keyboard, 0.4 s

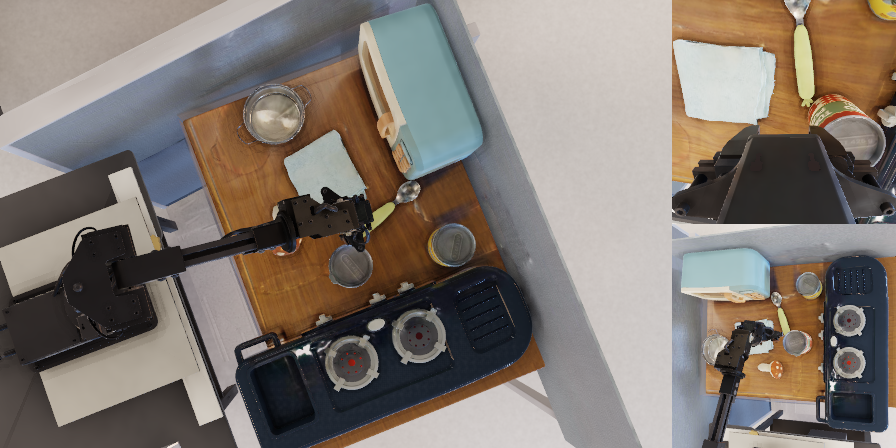R 13 893 73, 0 100 5, 53 4 -85, 41. Camera 1008, 1 100 8, 100 -1 0

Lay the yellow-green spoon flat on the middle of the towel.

> d40 f44 s8 k2 q4 l1 x1
